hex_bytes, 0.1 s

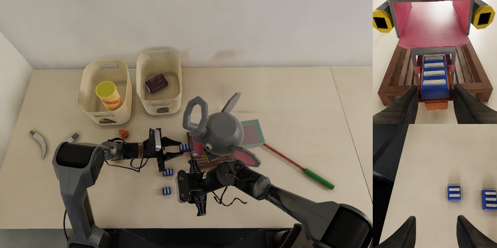R -18 779 124, -56 82 -9, -15 1 99, 37. L -40 844 291, 93 33 16, 15 4 -99, 33. Camera 915, -1 91 42, 100 1 0

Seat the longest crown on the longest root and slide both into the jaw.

8008008008008008009B580A7FD81B800800800B94
